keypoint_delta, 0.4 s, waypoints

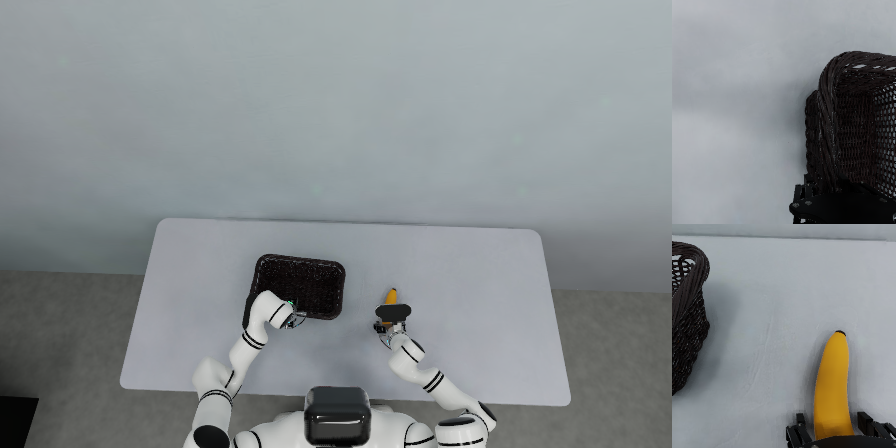R 167 1349 273, -2 91 42, 100 0 5, 62. L -135 1283 295, 3 98 21, 14 -22 97, 32. Camera 1371, 0 91 42, 100 0 0

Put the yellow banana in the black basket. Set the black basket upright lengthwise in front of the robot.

R499500501561500503437501497 L498501501494506468503492531
